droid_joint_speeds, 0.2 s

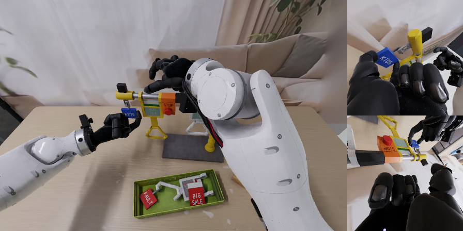R joints -61 -85 67 -106 -57 21 47, 534 51 361, 8 86 -50, -100 9 0, 44, tips -23 -122 204, -2 -180 209, -4 -123 119, -5 -129 104, 21 -117 96. L joints 56 -45 -35 -70 149 41 33, 577 161 216, 98 -14 -16, -10 -97 22, 52, tips -31 124 206, -6 184 200, -4 127 108, 4 136 94, 15 128 80. Camera 162 -9 622, 70 1 -72, 0 -100 -1

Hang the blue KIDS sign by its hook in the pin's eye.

[0.16, 0.08, -0.08, 0.06, -0.12, 0.01, 0.23, 0.47, 0.000, 0.000, 0.000, 0.000, 0.000, 0.000, 0.000, 0.000, 0.000, 0.000, 0.000, 0.000, 0.000, 0.000, 0.000, -0.01, 0.00, 0.00, 0.02, -0.02, 0.03, 0.05, 0.45, 0.000, 0.000, 0.000, 0.000, 0.000, 0.000, 0.000, 0.000, 0.000, 0.000, 0.000, 0.000, 0.000, 0.000, 0.000]
